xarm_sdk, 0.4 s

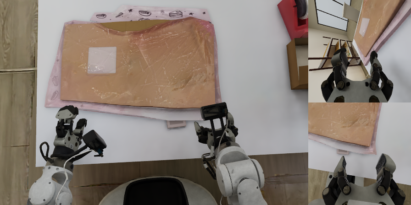R 358 -188 111, 69 10 -72, 13 -99 0, 93. L 402 215 130, 92 -24 -31, -38 -31 -87, 65. Camera 231 -6 1131, 19 -1 -98, -7 -100 0
right.set_servo_cartesian([358.4, -188.3, 110.6, -179.6, -44.0, 7.5])
right.set_gripper_position(658)
left.set_servo_cartesian([402.5, 214.9, 130.4, -109.7, -22.1, -96.7])
left.set_gripper_position(461)

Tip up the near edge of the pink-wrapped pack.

right.set_servo_cartesian([345.3, -135.6, 77.1, -179.4, -38.4, 5.1])
right.set_gripper_position(654)
left.set_servo_cartesian([399.0, 175.1, 87.8, -108.4, -10.9, -99.7])
left.set_gripper_position(439)
